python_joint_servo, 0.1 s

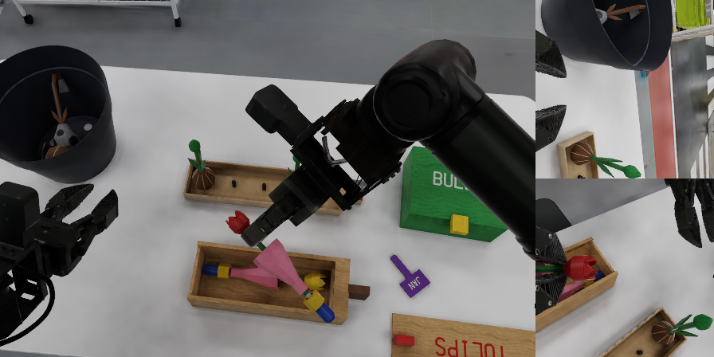R joints -67 -25 60 -86 -96 87 -4, 374 20 162, -20 50 -84, 75 -47 -46, 8. L joints 27 47 4 -132 51 31 20, 438 280 121, 84 -14 -53, -17 -99 0, 33. Camera 151 -25 831, 43 4 -90, 10 -100 0
right.servo_j([-1.174, -0.439, 1.047, -1.509, -1.669, 1.520, -0.074])
right.gripper.move(0.008)
left.servo_j([0.475, 0.824, 0.075, -2.295, 0.897, 0.547, 0.345])
left.gripper.move(0.033)

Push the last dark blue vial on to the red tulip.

right.servo_j([-1.360, -0.299, 1.332, -1.521, -1.352, 1.492, 0.307])
right.gripper.move(0.004)
left.gripper.move(0.034)
